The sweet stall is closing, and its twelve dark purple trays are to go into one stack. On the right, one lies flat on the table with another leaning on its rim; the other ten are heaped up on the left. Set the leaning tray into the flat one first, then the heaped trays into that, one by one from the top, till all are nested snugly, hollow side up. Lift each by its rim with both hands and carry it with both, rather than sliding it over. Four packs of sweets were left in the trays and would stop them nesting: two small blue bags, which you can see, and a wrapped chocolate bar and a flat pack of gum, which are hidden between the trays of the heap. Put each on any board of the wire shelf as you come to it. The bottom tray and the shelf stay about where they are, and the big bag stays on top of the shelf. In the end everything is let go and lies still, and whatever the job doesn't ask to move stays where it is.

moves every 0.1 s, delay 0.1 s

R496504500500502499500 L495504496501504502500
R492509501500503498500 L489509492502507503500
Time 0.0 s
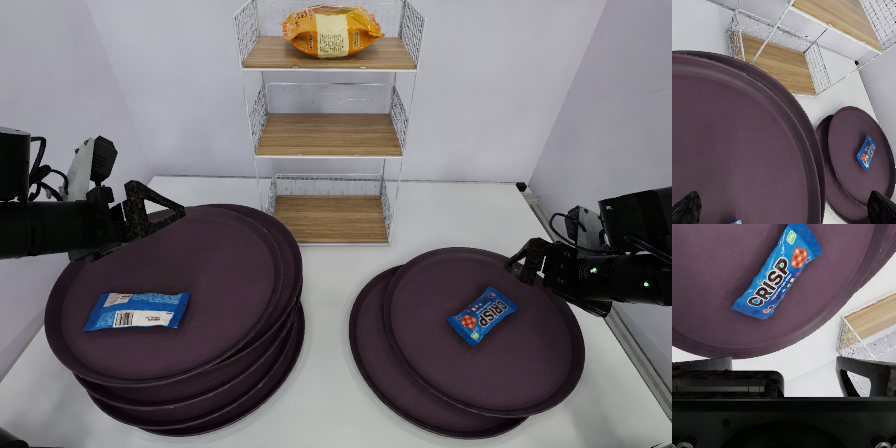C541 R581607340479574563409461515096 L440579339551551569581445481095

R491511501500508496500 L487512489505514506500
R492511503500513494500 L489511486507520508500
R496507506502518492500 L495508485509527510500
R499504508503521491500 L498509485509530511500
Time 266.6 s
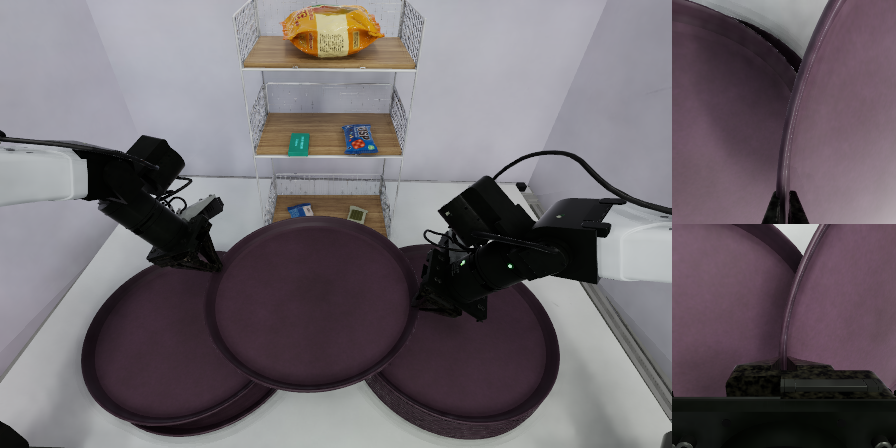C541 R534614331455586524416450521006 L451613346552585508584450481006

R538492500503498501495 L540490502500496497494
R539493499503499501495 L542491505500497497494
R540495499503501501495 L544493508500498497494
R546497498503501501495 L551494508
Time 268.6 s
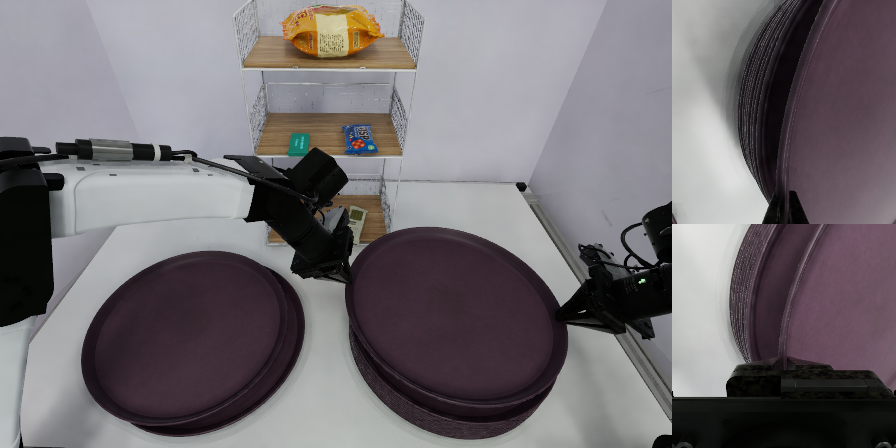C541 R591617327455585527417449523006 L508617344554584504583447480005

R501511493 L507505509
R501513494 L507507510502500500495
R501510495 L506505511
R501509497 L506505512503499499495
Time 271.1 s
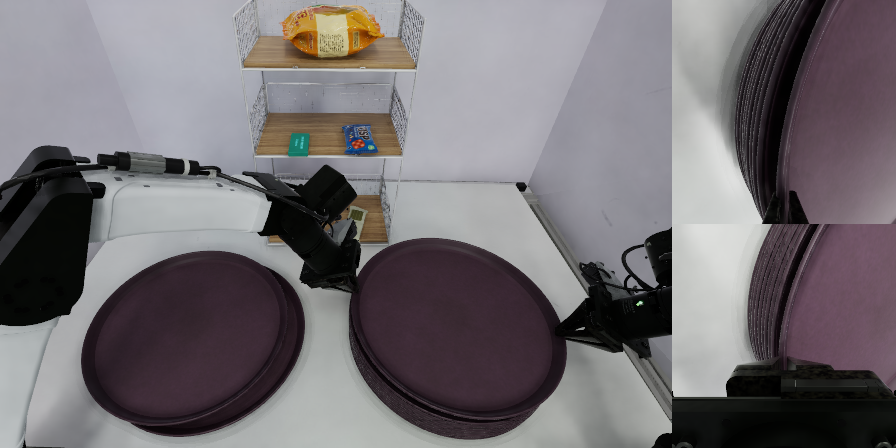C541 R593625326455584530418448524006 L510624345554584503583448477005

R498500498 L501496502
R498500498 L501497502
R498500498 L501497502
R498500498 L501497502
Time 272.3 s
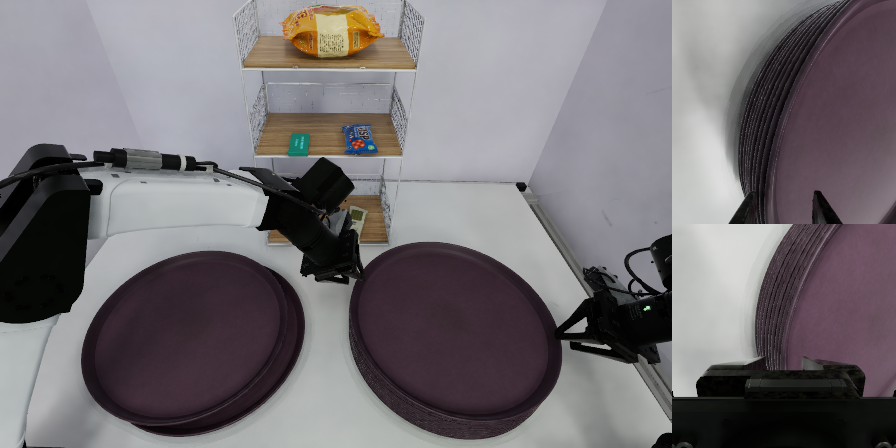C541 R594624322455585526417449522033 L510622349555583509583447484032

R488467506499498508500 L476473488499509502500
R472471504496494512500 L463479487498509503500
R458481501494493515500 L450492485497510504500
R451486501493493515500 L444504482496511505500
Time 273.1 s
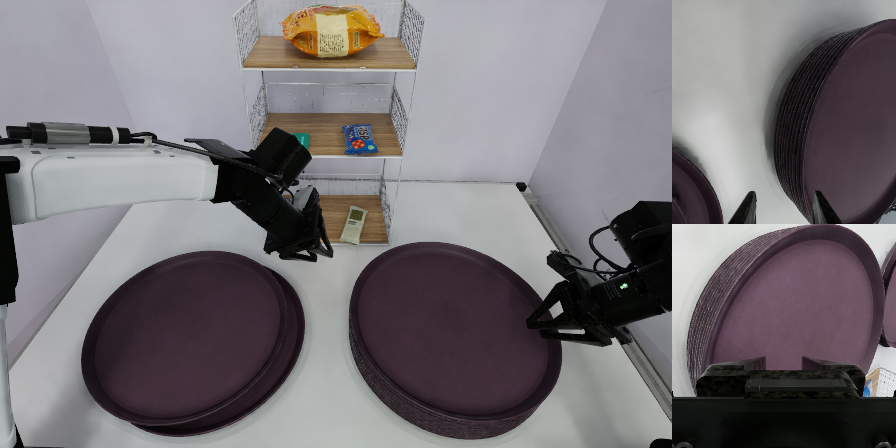C541 R575615321440579512421439508033 L494612354555583512583447484033

R465492512495504510500 L459511475495514503500
R465492514496506509500 L460511475495514503500
R463492514496506509500 L459514472495514503500
R453492512496504510500 L452518471494514503500
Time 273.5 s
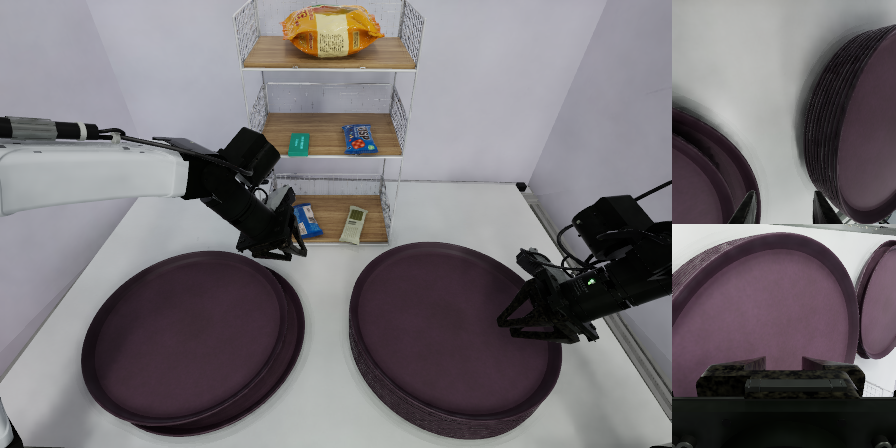C541 R564614321435576507425435507033 L482613355554583512584448483033

R464493512496504508500 L459516472494513503500
R464493514496506508500 L460514473494513502500
R461492514496506508500 L461514472494514502500
R452490513497505508500 L454517470493514502500
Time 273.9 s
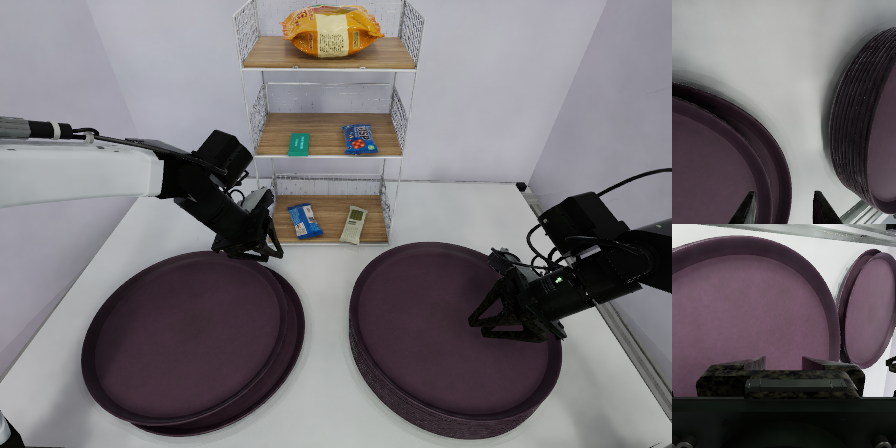C541 R553613320432573503427432506033 L471615356553584512585450482033

R462490514498505506500 L462515470493513501500
R462488518499508505500 L463514469493514501500
R460486522500509505500 L464514467493514500500
R451485521501509505500 L458515467493514500500
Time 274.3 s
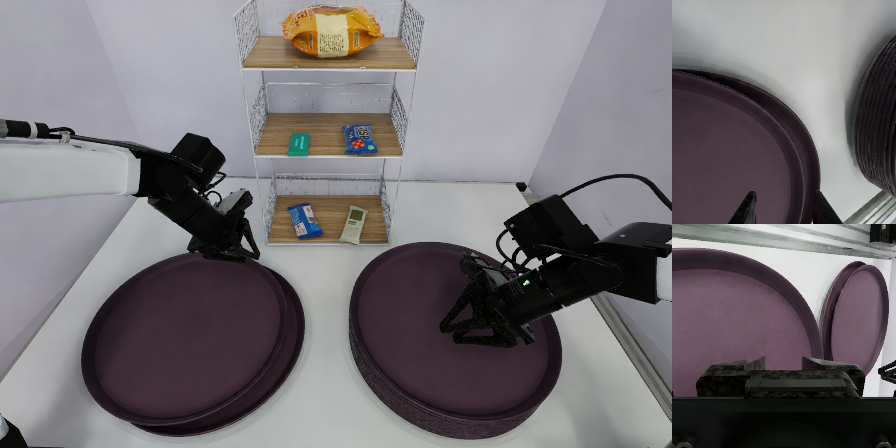C541 R541613318429571498429429507033 L460617357551585511585451481033

R461487521501509504500 L465514467493513500500
R461488523502511503500 L466513467493513500495
R459488524503512503500 L467513467493514499495
R450488522503512502500 L460514466492514499500
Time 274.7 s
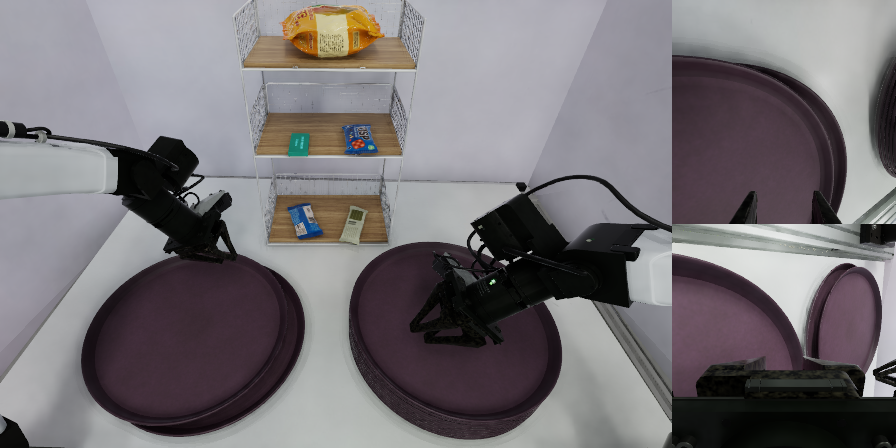C541 R530613317429570498430429507033 L449619358550586511586453480030

R460489522502511503500 L468513466492513499500
R459491523503513502505 L470512465492513498500
R458492525503515501505 L472513463492514497500
R449494523504515500500 L465513464491513497500
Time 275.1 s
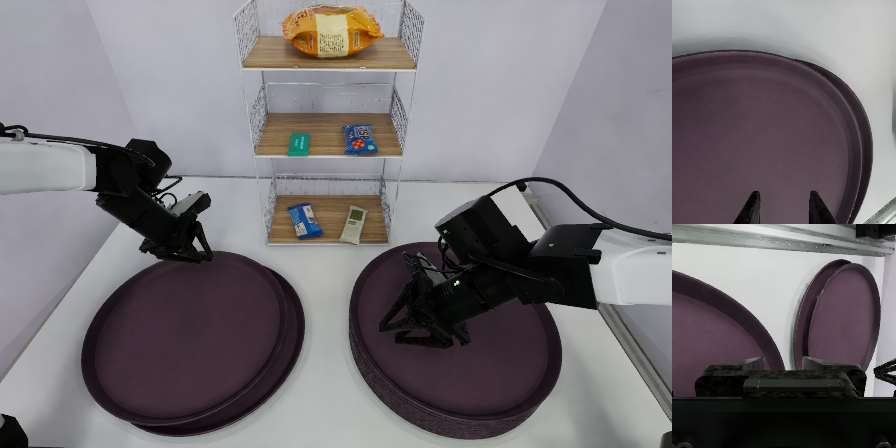C541 R519613317430572501429431508036 L438621359548587511587455479028

R458493521503513502500 L471512465491512497500
R460497523504515501500 L474512464491513496500
R460499524504517501500 L476513464491514496500
R451500523505517500500 L470514465491513495500
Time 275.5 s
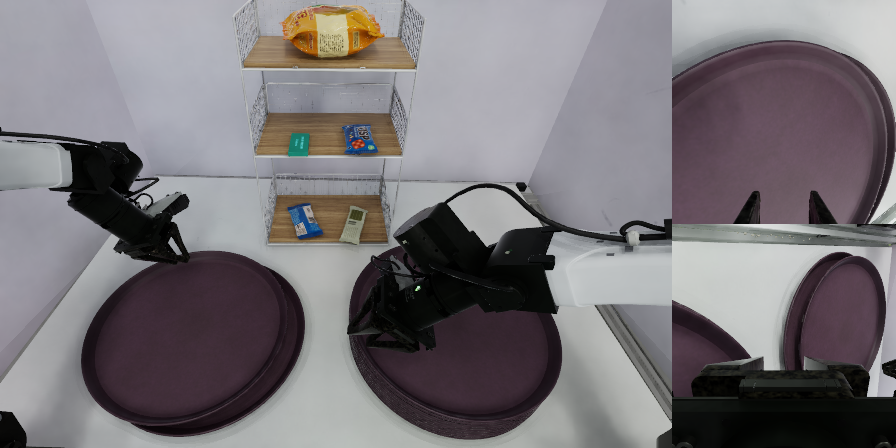C541 R508615318434575505426434510037 L426621359546588512587457478028

R446504521505517500500 L465515467490511495500
R448507523505518499500 L468515468490512495500
R456505524505518500500 L477514469490512494500
R458507524505519500500 L479511471492513494500
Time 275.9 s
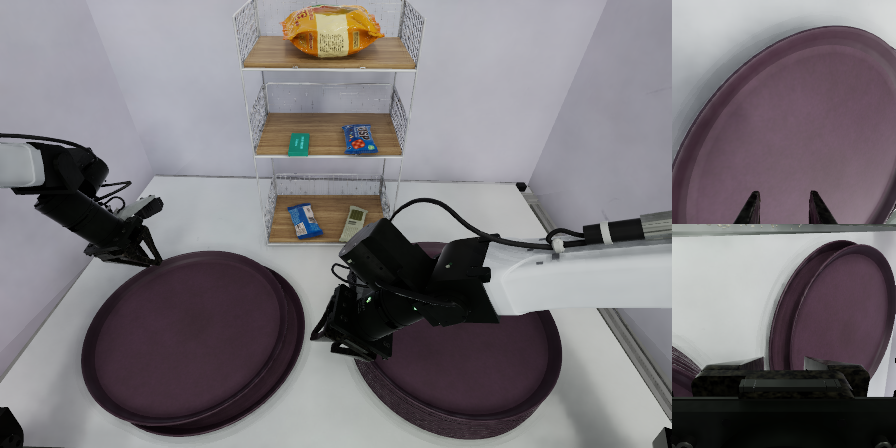C541 R494620317439578511423438512037 L412623358545589511588458478028

R460509523505519499500 L479509472492512494500
R460510523505519499500 L479510472492512494500
R464513521505519498500 L480510472492511494500
R475516519504519496500 L486511471492511494500
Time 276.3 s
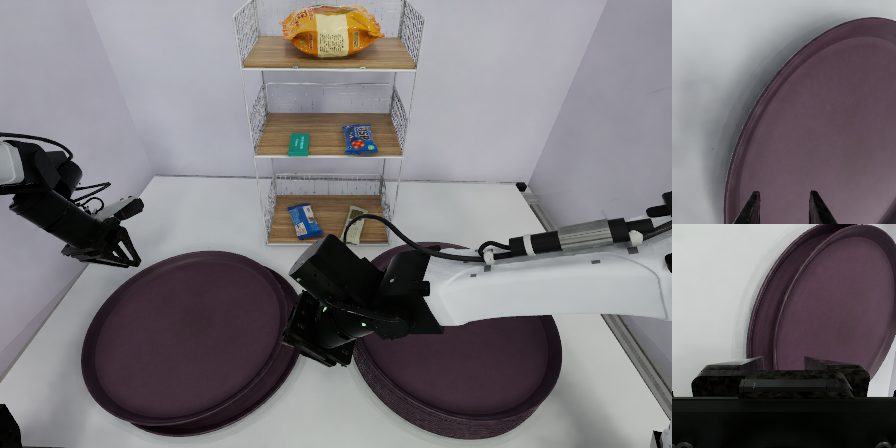C541 R483625319443580520422440516037 L402624359544589511588459477028

R481515519504518496500 L490510471492511493500
R487515519504517497500 L493510472492511493500
R491516519504516498500 L494510473492511493500
R495518518503514499500 L498514473492510493500
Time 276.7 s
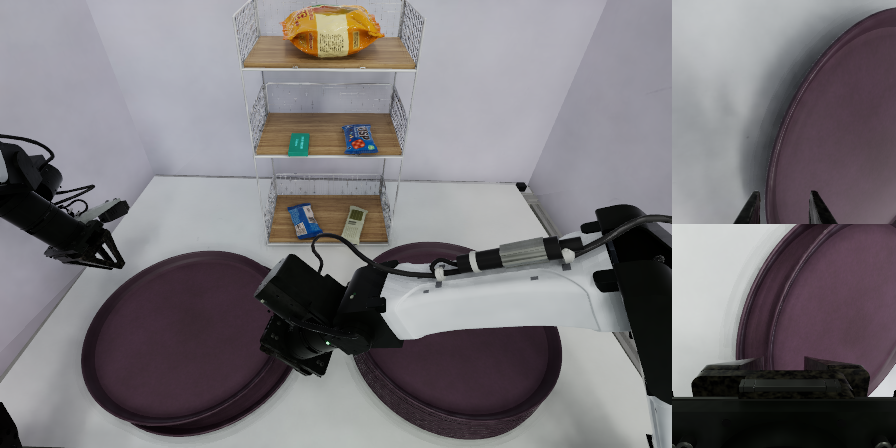C541 R477630319449582526420444520037 L394626359543590511589461475028

R496518517502512501500 L503516473492510492500
R495511516502510502500 L508515472492509492500
R494508516502509504500 L511516473492509492500
R493507515502509504500 L513516474493509492500
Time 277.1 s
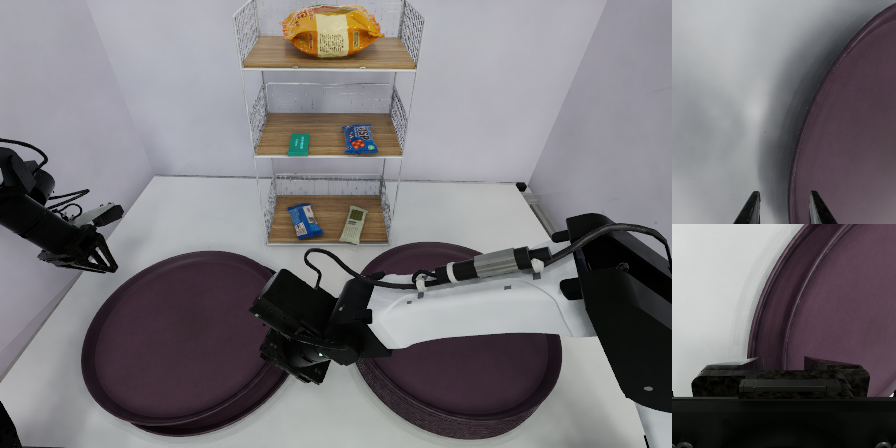C541 R478636320454584528418447523037 L391628358543590510588461474028

R493509515502509505500 L513517474493508492500
R495512515502509504500 L514519474493508492500
R495512514502509504500 L514520472492508492500
R495514513502509503500 L514521470491508491500
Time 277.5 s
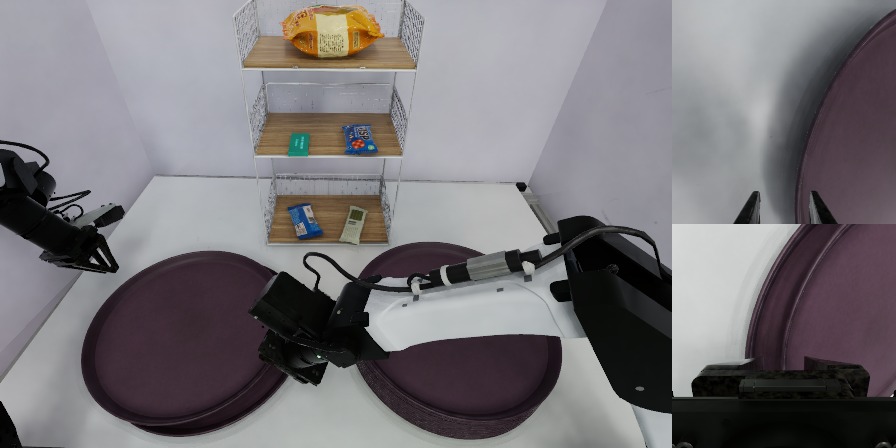C541 R476637320453583529419446523037 L390630359542590511588462473028

R497514511502508503500 L514521469491508491500
R498512511501508502500 L514518469491508491500
R498509511501508503500 L515515469492507491500
R498507511501508503500 L515512470492507491500
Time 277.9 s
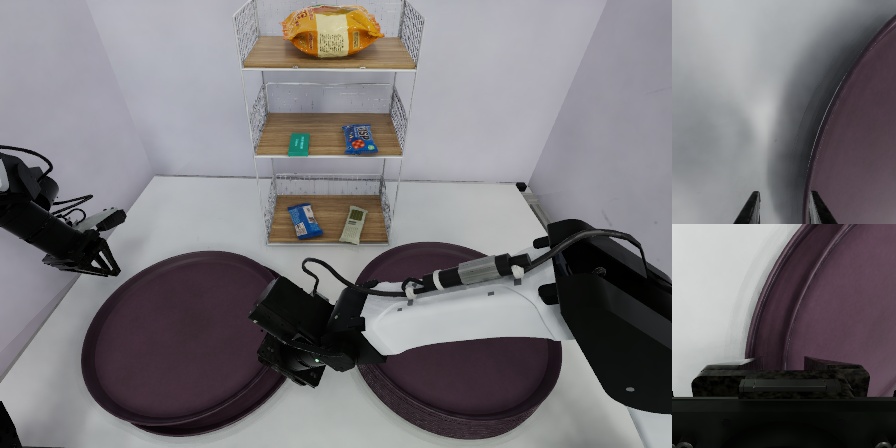C541 R476639321453583530419446523037 L390632359542590510588462473028

R498507511501508502500 L515512469492507491500
R499507511501508502500 L515511469491508491500
R500507510501507502500 L516511469491508491500
R499503508501505502500 L515509472492507492500
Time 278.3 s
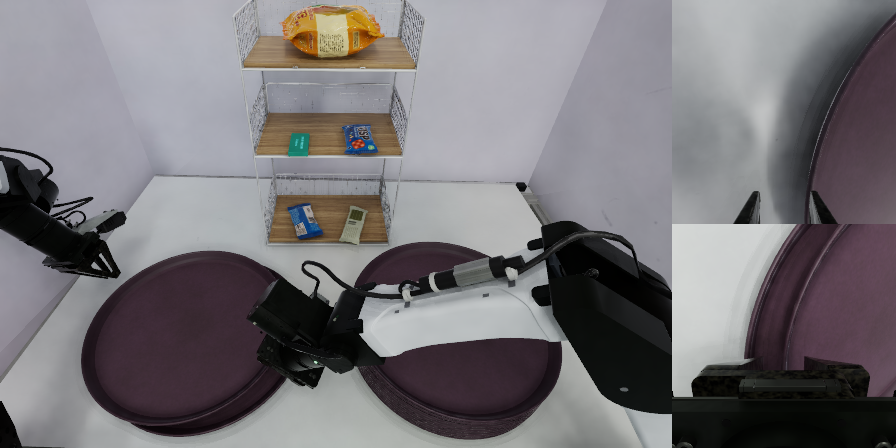C541 R476641321453583531420445525037 L390633358543590509588461473028

R499499507501503502500 L514505477494506493500
R501499505 L510500485496504494500
R502500503 L506497493499503496500
R502501501 L503497498
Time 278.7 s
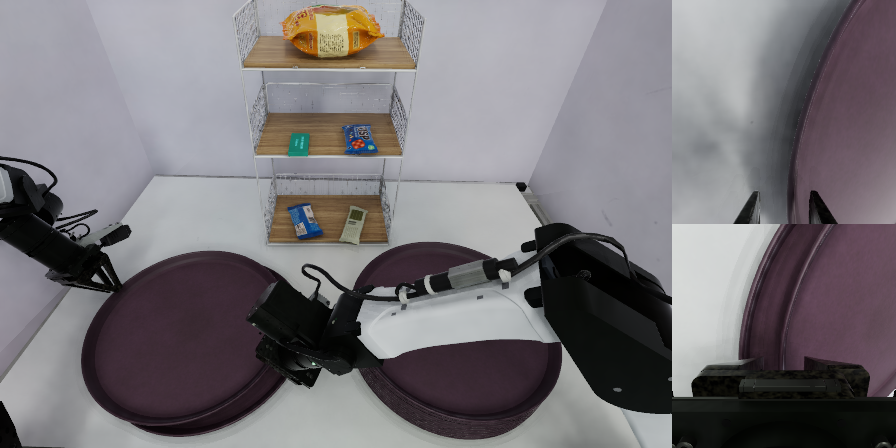C541 R475641323452581534423443527037 L393636352548588502584454471028

R502501500 L501498500
R502501499
R502501499
R502501499 L499500502
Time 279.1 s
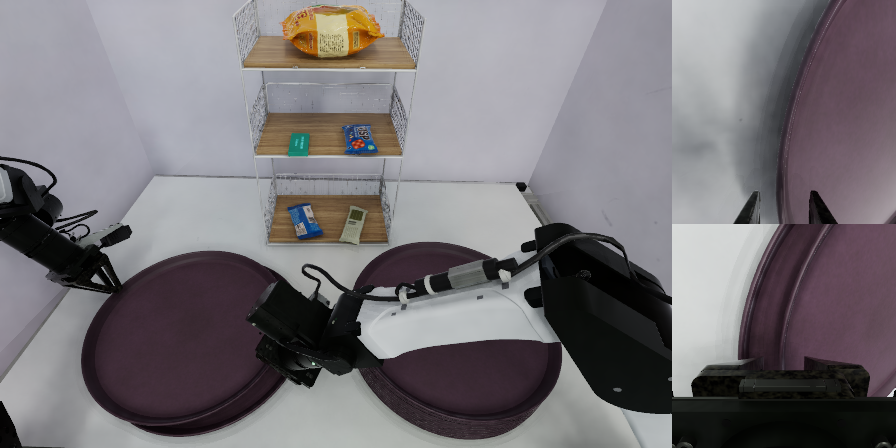C541 R475641323452581534423443528037 L394635351550587501583453470028

L499500502
L499500502
L499500502
L499500502
L499500502
L499500502
L499500502
L499500502
L499500502
L499500502
R498501500500500499481 L500502502500500501490
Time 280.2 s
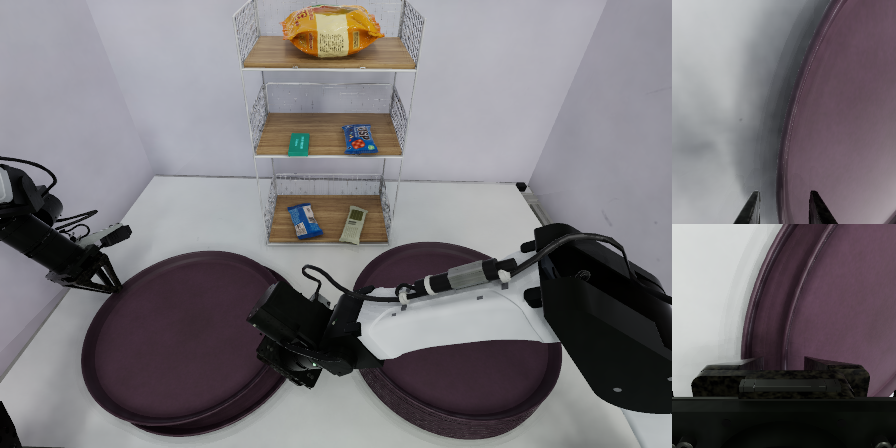C541 R475641323453581534422443527037 L394635351550587501583452470028

R496503501500500499481 L501505502500500501490
R495504501500500499487 L502507502500500500493
R494503502500500500494 L502506501500500500494
R493501502500500500495 L503506499499500500495
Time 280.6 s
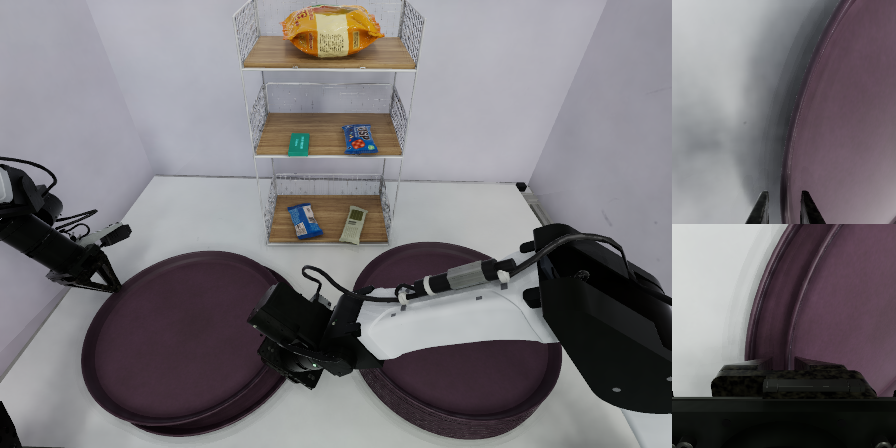C541 R476642322454582533422445528019 L393636352550587502583453471018

R493498502 L503504498
R493499502 L503504498
R493499502 L504504497
R494499502 L504504497
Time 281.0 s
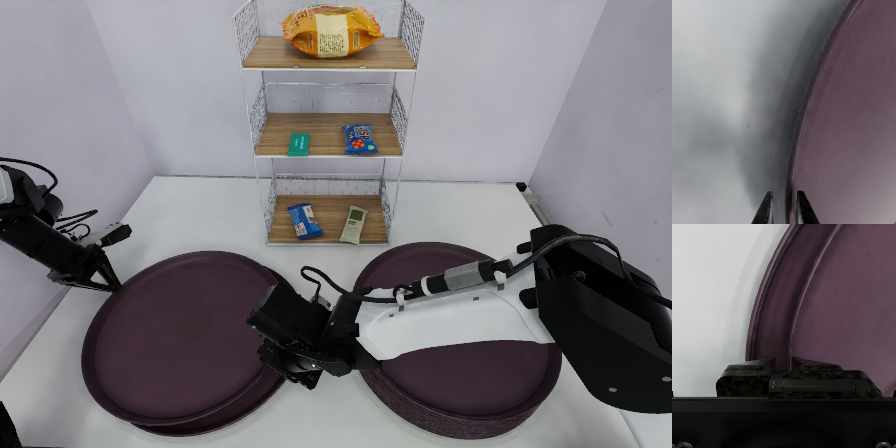C541 R475643323454582533421445528015 L393636353549587502584453471014

R496498501501500501495 L503503497499501500495
R498496500501500501495 L502502497499501500495
R499496500501500501486 L502501497499501500487
R500497501501500501489 L501500498499501500490
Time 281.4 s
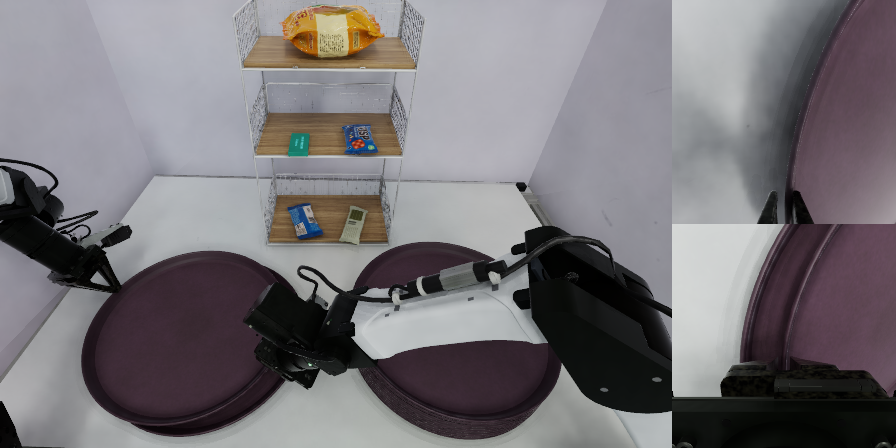C541 R474643323454582533422444528009 L394636352550587502583453472007

R500500501500500500493 L500503498
R498502501500500500493 L501505498
R498502501500500500493 L501505498
R498502500 L501505498
R498502500 L501505498
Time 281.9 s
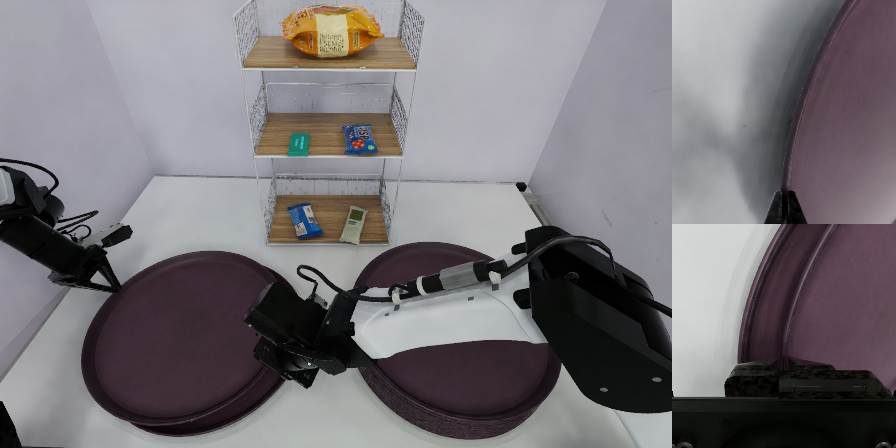C541 R474642323454582533422444528007 L394636352550586502583452472004

R498502500 L501505498
R498502501 L501505498
R498502501 L501505498
R498502501 L501505498
R498502500 L501505498
R499494500 L500495499
R500486500 L499486500500500500496
R504478501500499499493 L501479499500499500496
R507471503500497499493 L503472497500498500496
R520459506500494499493 L514461492500495499496
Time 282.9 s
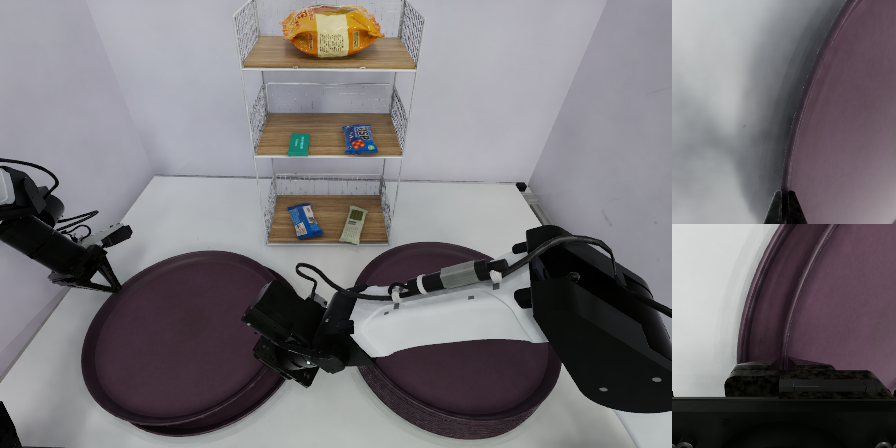C541 R474642323454583533421445528007 L394636352550586502583452472004

R533447510501492499493 L524450488501492498496
R549437511502490498493 L539440485501491497496
R561435510502489498493 L551439483502491496496
R560445506502490498493 L553450484501493496496
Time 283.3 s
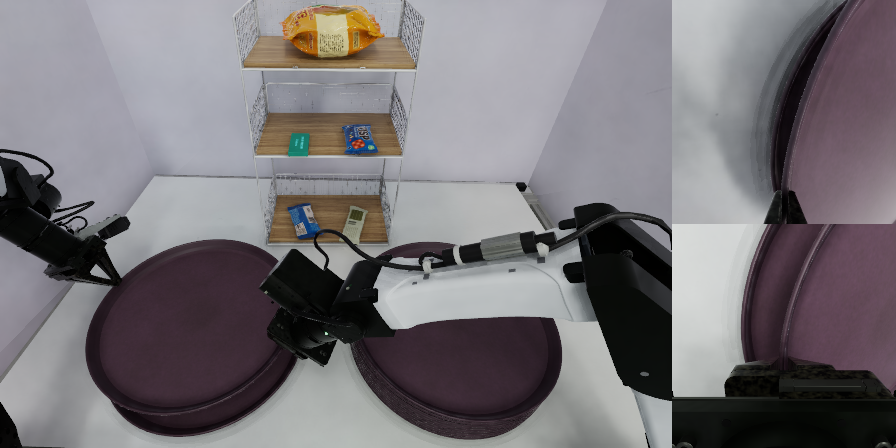C541 R482631327454584530419447525007 L400626351550586506585452478004

R555457502501491498493 L550461485500494496496
R549467500501491498494 L546469487499495497496
R534477498502493499494 L533477490500497498496
R536480498503494500494 L535479492501498498496
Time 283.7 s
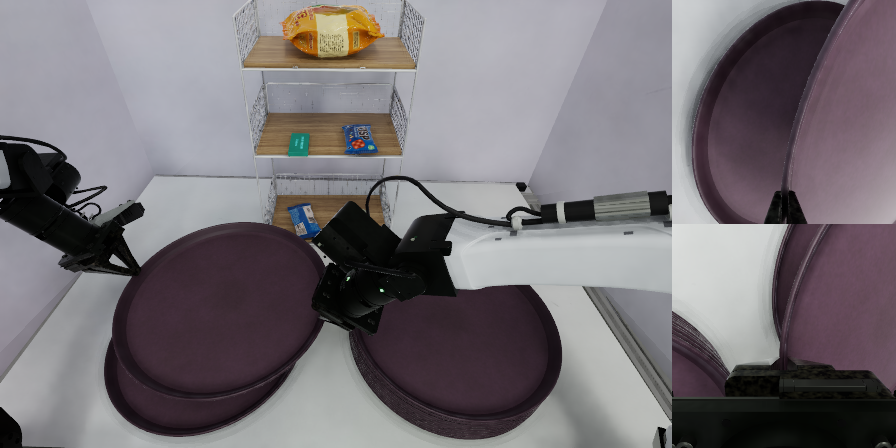C541 R498619330455585526416449521007 L414617348552585509585450484004

R539482498503494500494 L538479493502498498496
R547481500503495500494 L546479492502498497496
R536482499504494500494 L536479494502498497496
R536485499504494500494 L537480495503498498496
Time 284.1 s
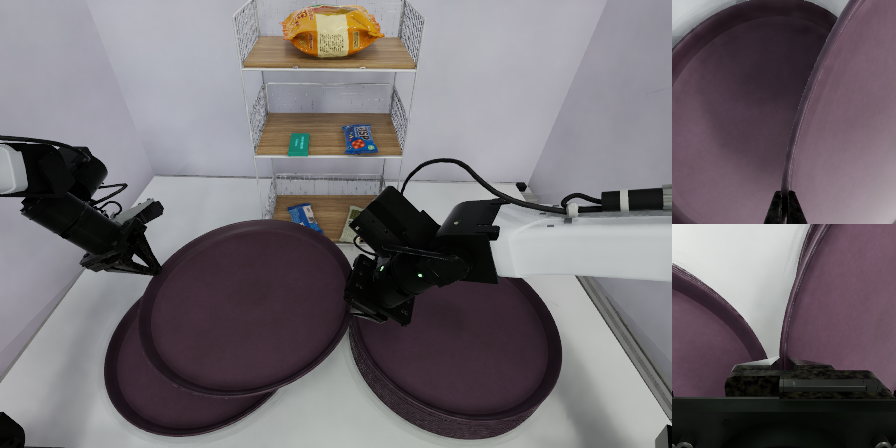C541 R509616330455586524415450520007 L425614346552585508585449487004

R538488499504495501494 L539483496503499498496
R546490499504495501494 L546484496503499498496
R536490498505495501494 L538484497503499498496
R536490498505495501494 L538485498504499498496
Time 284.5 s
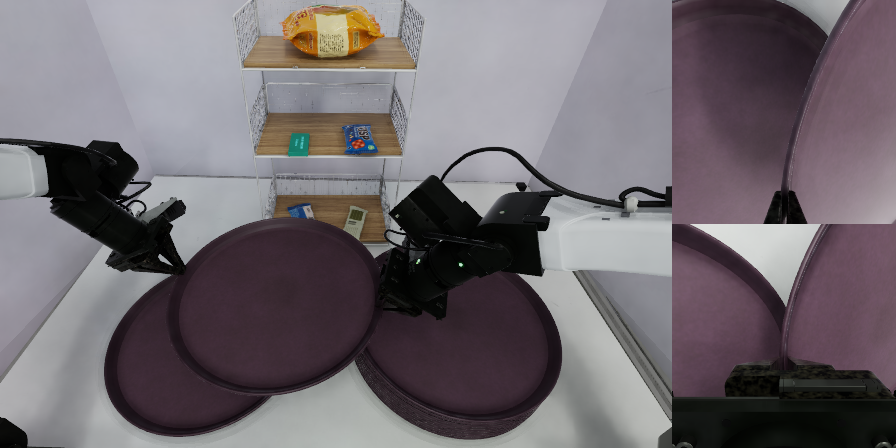C541 R521614331455587522415451519007 L436613345552585508585448489004

R536493499505496501494 L538486499505499498496
R544494500505496501494 L545486499505499498496
R535493499505496501494 L537486500505500497496
R535494499505497501494 L538487501505500497496
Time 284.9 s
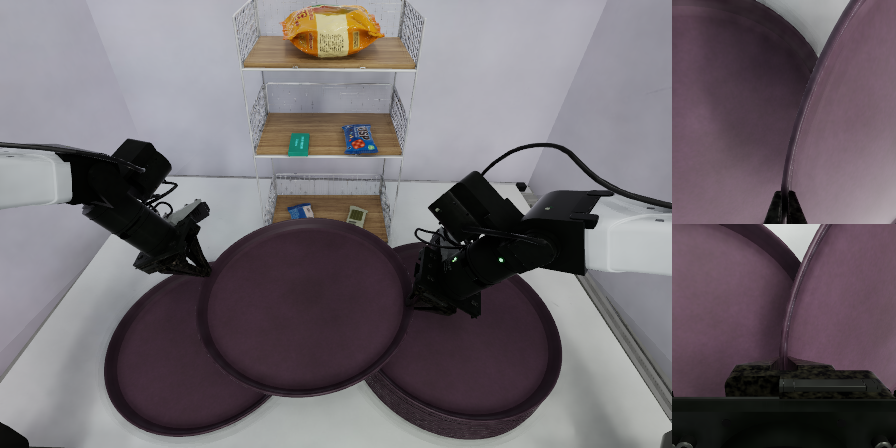C541 R532613331455587522414451518007 L448613344552585508585448490004

R536496499505497501494 L540488503505501498496
R544499498505497501494 L548490504504501498496
R536497498505498501494 L540489506505502498496
R536497498506498501494 L541488508505502498496
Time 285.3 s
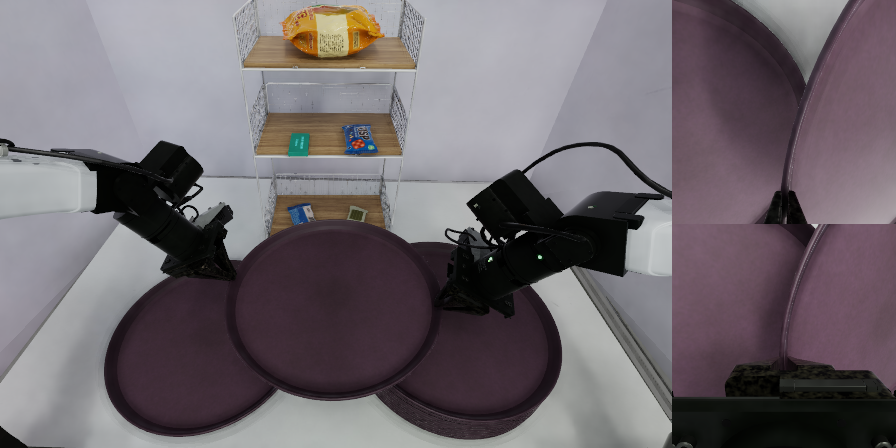C541 R544613330455587521414451518007 L459614343553585507585448491004

R536497498506498501494 L541487508506502498496
R543499497506498501494 L548487508506502498496
R534498497505497500494 L539487508506501498496
R534498496505497500494 L539487508506502498496
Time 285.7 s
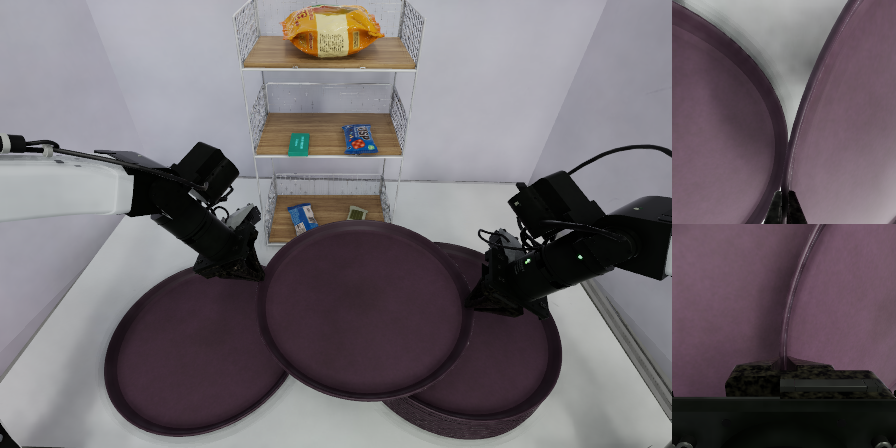C541 R556613330455587523415451520006 L471614343553584507585448490004

R535500495505497500494 L540486507505502498496
R542501493505497500494 L547486508505502499496
R546501491505497500494 L552487507505503498496
R545501490505497500494 L551487507505503498496
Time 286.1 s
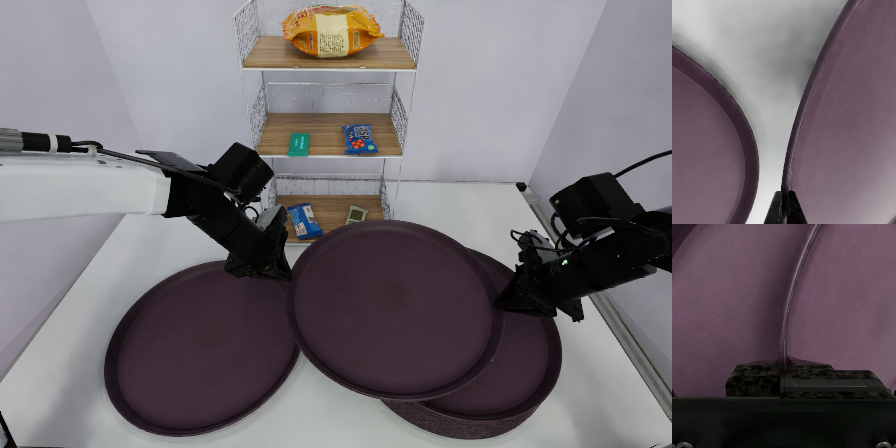C541 R568613330455586524416451521006 L483614344553584506584448489004

R533502492505497500494 L539487506505502499496
R530504491504497500494 L536487506505503499496
R529504491504497500495 L534487506505503499496
R530505491504497500495 L536488507505503499496
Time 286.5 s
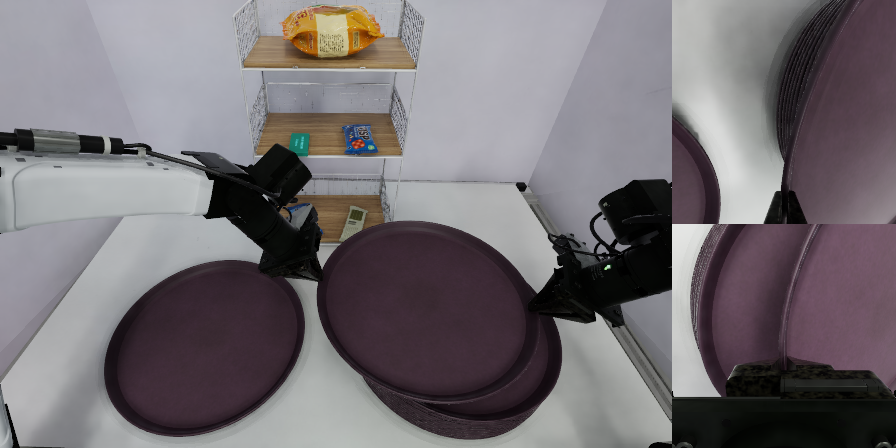C541 R580613329456586525416450523006 L495615344554584505584447487004

R529507489504497500495 L535489506505503499496
R523509488503497500495 L529491506504504500496
R518511489503497500495 L524492506504504500496
R509508491504497500495 L515490507505503500496
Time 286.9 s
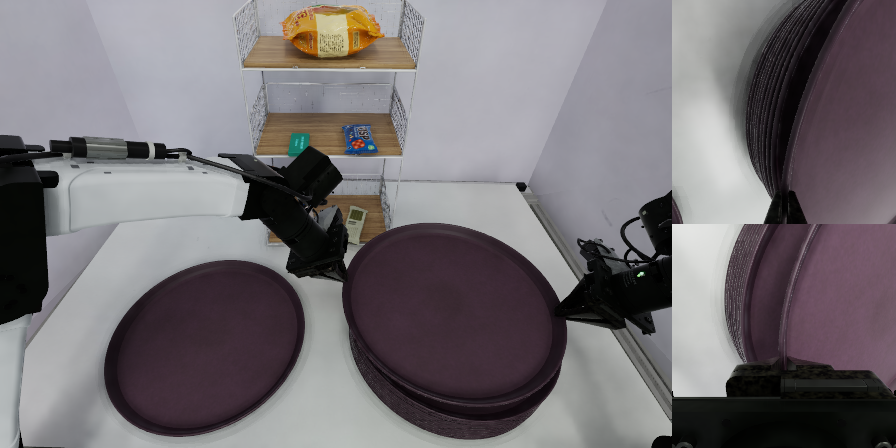C541 R590615327456586527417450525006 L506616345554584504583447484004

R503512493504496500495 L508494506505502500496
R499513494504496500495 L504495506505502500496
R499514495504496500495 L504497507505502499496
R500511497505496499495 L504495509506502499496
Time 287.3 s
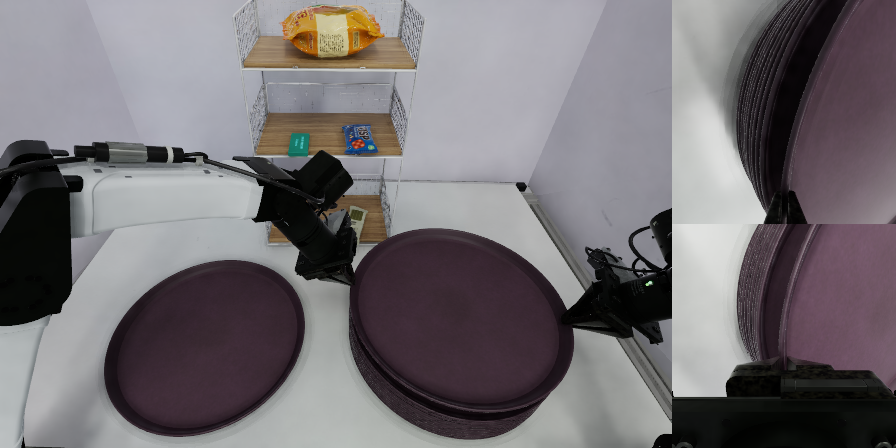C541 R592617326456586526418449527006 L508619345553585502584448484004

R499510499505495499495 L504495509506501498496
R499510500506495498495 L504495510507501498496
R499512501506495498495 L504497510507501498496
R499513500506495498495 L504499510507501498496
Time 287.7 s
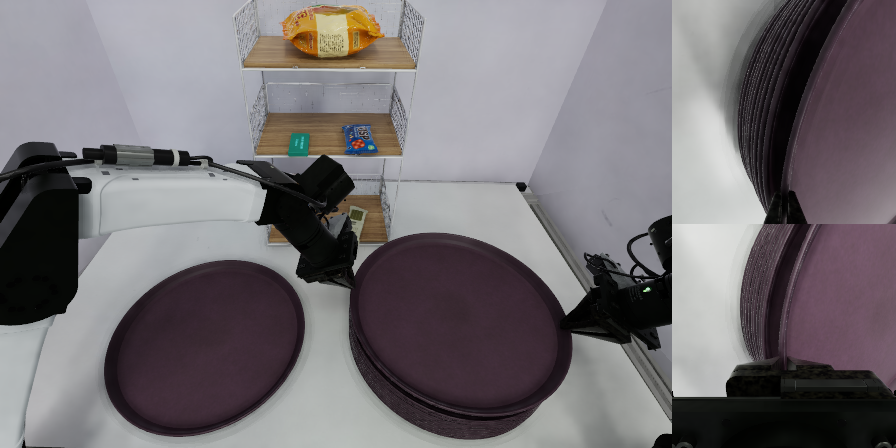C541 R592620325455585526419449528006 L509620344553585501584448483004

R500512500505495498495 L504499510507501497496
R500510501505495498495 L504496510507501497496
R500507501505495498495 L504494510506501497496
R499506500505495498495 L504491509506501498496
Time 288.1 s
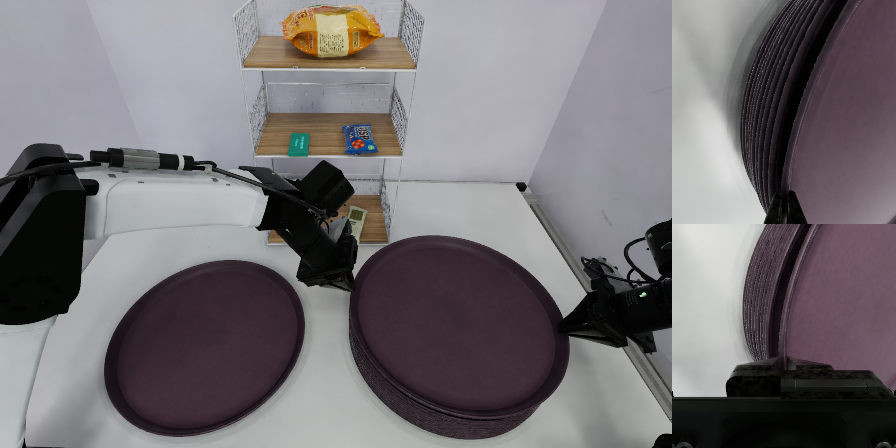C541 R592622325455585527418449527006 L509622345553585502584448483004

R499505499505495498495 L504491509506501498496
R499505499505495498495 L504491508506501498496
R499505499505495498495 L503490509506501498496
R499504499504496498495 L504490509506501498496
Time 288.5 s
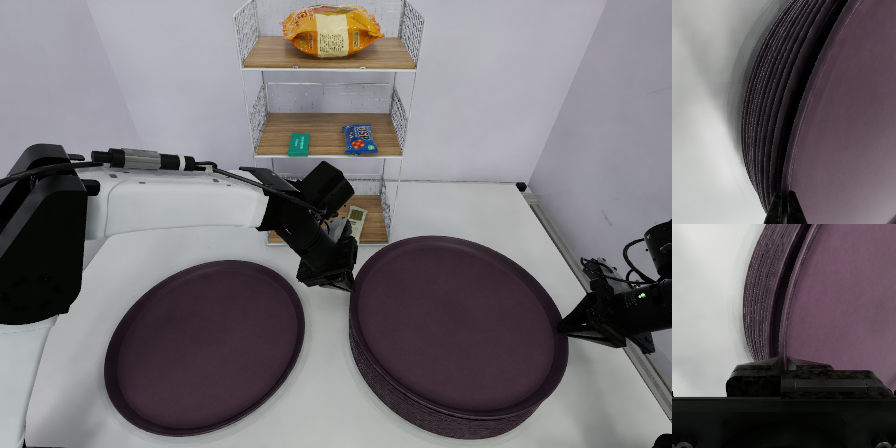C541 R592622325455585527419448527006 L509623345552585502584449483004

R500502499504496498495 L504490507505501497496
R501500499503496498495 L505490506505501497496
R500500499502497498495 L504490505504501497496
R500501498500497499495 L504491504503501498496
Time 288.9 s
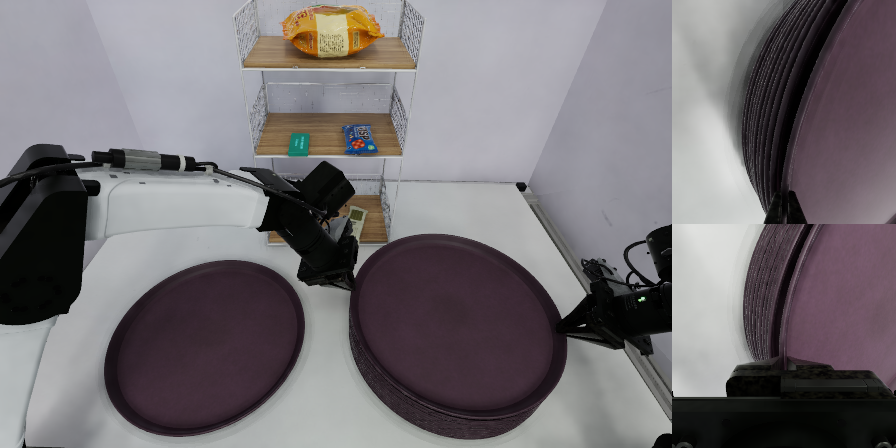C541 R592623326455584530418448524006 L509623345552585504584449481004

R499502497 L503491503502500498496
R499502496 L503492503502500498496
R499502496 L503492503
R499502497 L503492503
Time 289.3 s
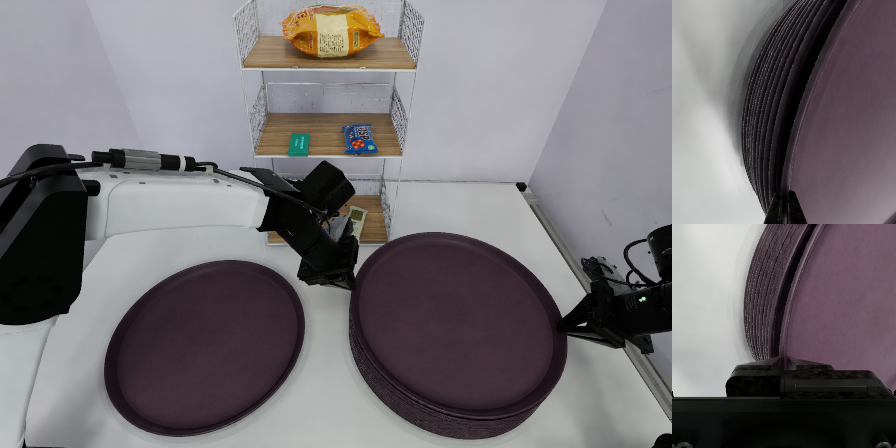C541 R593623326455584531417448522006 L509623346553585504584449480004

R499502497 L503492503
R499502497 L503492503
R499501497 L503492503
R499501498 L503492503
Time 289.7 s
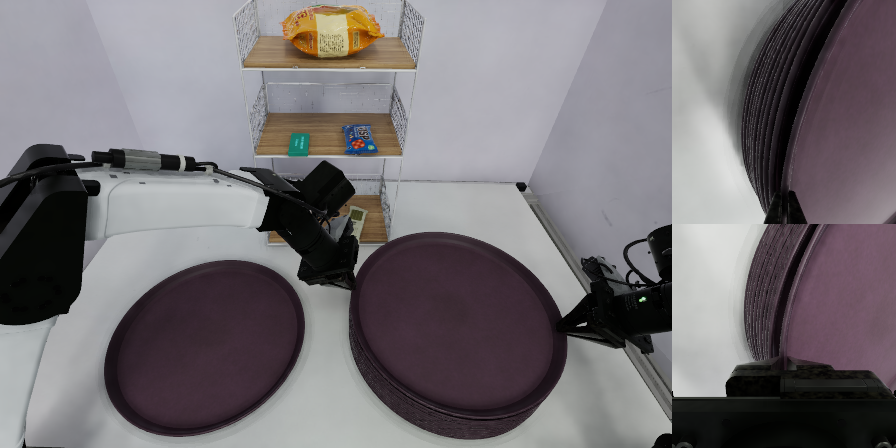C541 R593623326455584531417448521006 L509623346553585504584449480004

R499501498 L503493502
R499501498 L503493502
L503494503
L503494503
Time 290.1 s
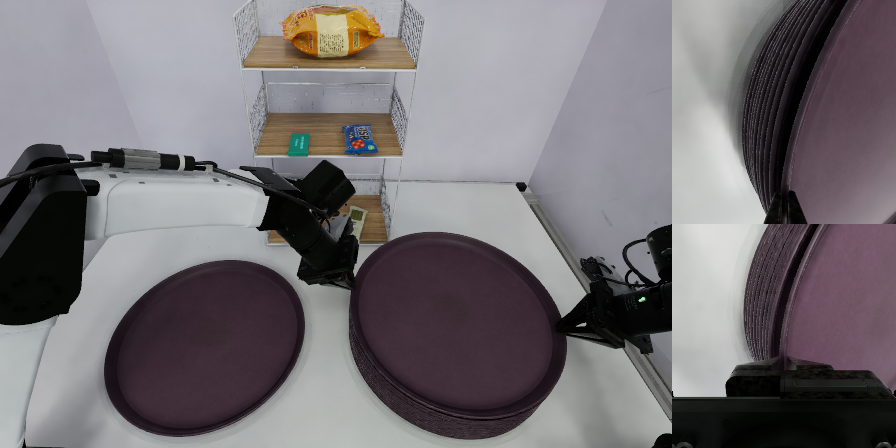C541 R592623326455584530417448521006 L509622346552585504584450480004

L503494503
L503494502
R501500498499501500514 L501494503501500498514
R503499498499501500510 L500493503501500498512
R505497498499501500523 L497493503501500498525
R506492503501504503513 L486504497497500502514
R508488506501507503514 L478516492493500507513
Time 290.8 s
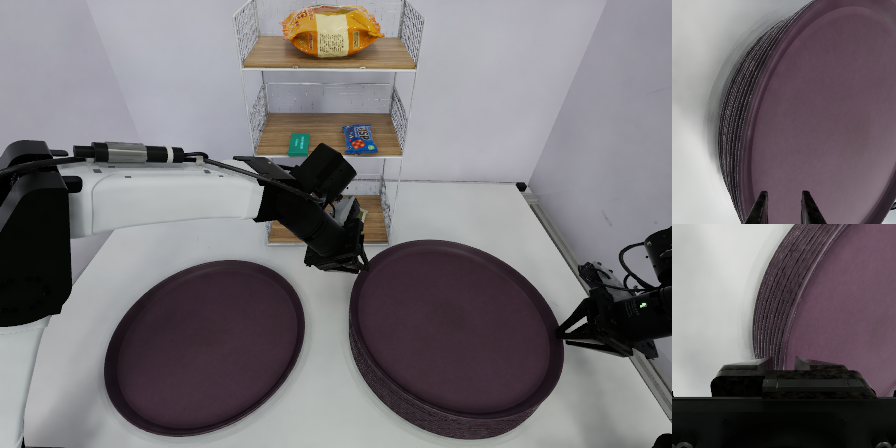C541 R593624323456587525414452517024 L513613350560579511579444475024

R509483508502508504505 L474525490490500510500
R506472512503507504500 L475521487489500511500
R503462514503506503500 L477513484488500511500
R488461519503502503500 L469512479486500509500
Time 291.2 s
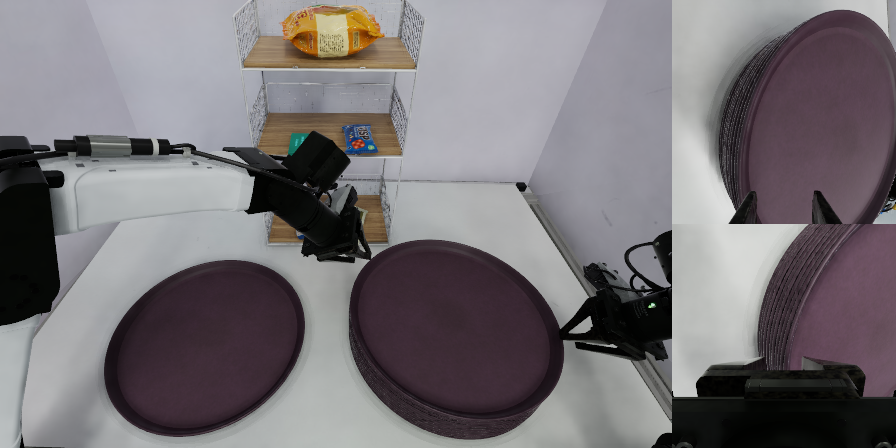C541 R594622322457587523413453516033 L512609352562577514578443474032

R475465521503499502500 L459516475484499508500
R475476518 L458526474484499509500
R471482520500502503500 L451539472482499510500
R470484524500505503500 L450549470481500510500
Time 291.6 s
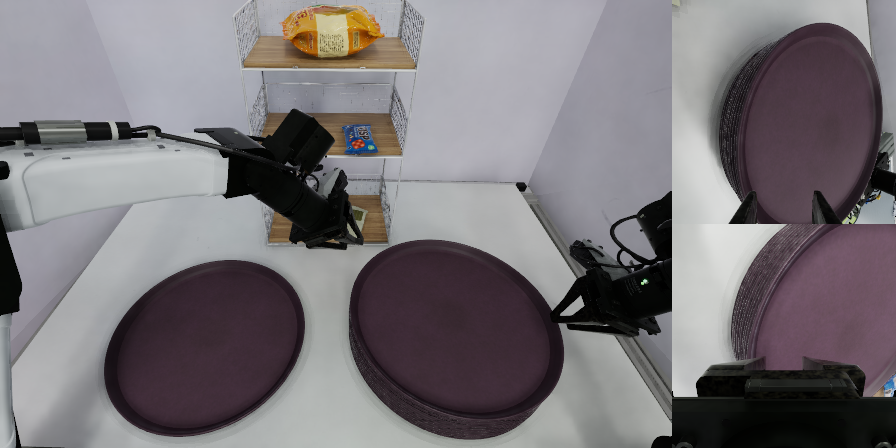C541 R588614324456587520411454504033 L507600351565575515575440474032

R477485524500507503500 L457554470481500511500
R474483527502507504500 L458549472482500509500
R473482532503508504500 L459543473484500507500
R463481535504506504500 L451546469483500507500
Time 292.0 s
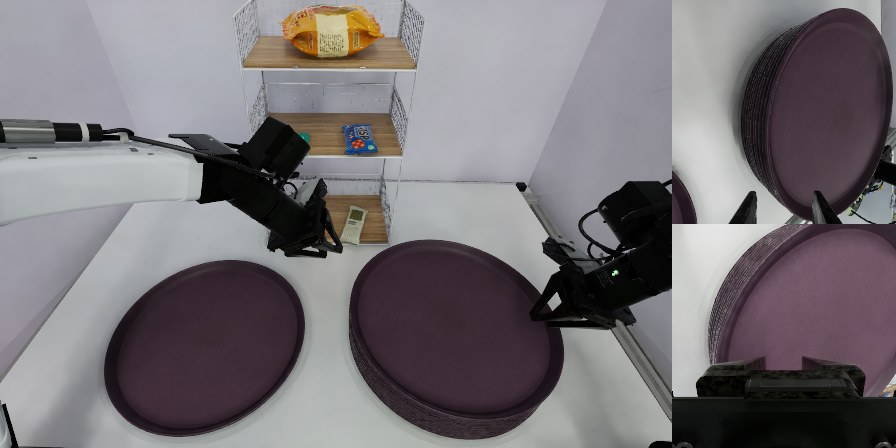C541 R580614325456589512410456500033 L499604348564576512576439478032

R454481537505504505500 L445546468482499507500
R466483533505507505500 L456543471484500507500
R466483534505508506500 L458544470483500506500
R463483535505507506500 L457546468482501506500
